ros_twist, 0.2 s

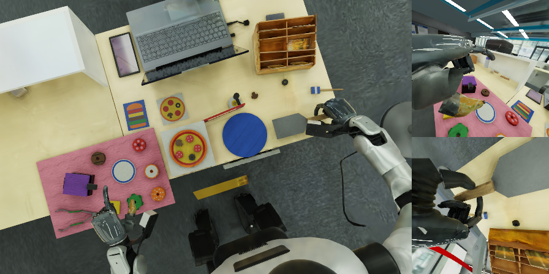R 346 -381 48, 1 35 -94, 100 -1 1, 19, tips 28 112 124, 18 137 133, 2 107 74, -20 110 78, -39 109 74. L 324 338 190, 69 -27 -67, -70 -47 -53, 96, tips 56 -84 126, 70 -188 119, 28 -105 68, 7 -114 72, -12 -119 68. Camera 348 44 1263, 6 -2 -100, -34 -94 0

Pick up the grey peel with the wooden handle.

right_twist: {linear: {x: -0.002, y: -0.004, z: -0.011}, angular: {x: 0.00, y: 0.02, z: -0.01}}
right_gripper: {position: 0.000}
right_thumb: {thumb_x: 0.000, thumb_y: 0.000, thumb_z: 0.000}
right_index: {index_x: 0.000, index_y: 0.000, index_z: 0.000}
right_middle: {middle_x: 0.000, middle_y: 0.000, middle_z: 0.000}
right_ring: {ring_x: 0.000, ring_y: 0.000, ring_z: 0.000}
right_little: {little_x: 0.000, little_y: 0.000, little_z: 0.000}
left_twist: {linear: {x: 0.000, y: 0.000, z: 0.000}, angular: {x: 0.00, y: 0.00, z: 0.00}}
left_gripper: {position: 0.096}
left_thumb: {thumb_x: 0.000, thumb_y: 0.000, thumb_z: 0.000}
left_index: {index_x: 0.000, index_y: 0.000, index_z: 0.000}
left_middle: {middle_x: 0.000, middle_y: 0.000, middle_z: 0.000}
left_ring: {ring_x: 0.000, ring_y: 0.000, ring_z: 0.000}
left_little: {little_x: 0.000, little_y: 0.000, little_z: 0.000}
